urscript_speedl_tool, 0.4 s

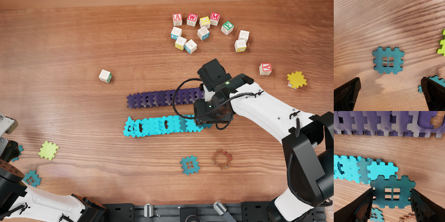R 90 832 247, -23 97 0, 97 23 10, 52. L -511 830 151, -2 100 1, 94 3 -34, 75. Camera 887, -3 95 31, 100 3 0

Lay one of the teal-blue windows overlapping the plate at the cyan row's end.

speedl(in_tool([0.009, -0.007, 0.033, 0.02, -0.01, 0.00]), a=5) # right
rq_move(126) # right
speedl(in_tool([0.003, -0.015, 0.040, 0.00, 0.00, 0.00]), a=5) # left
rq_move(52) # left
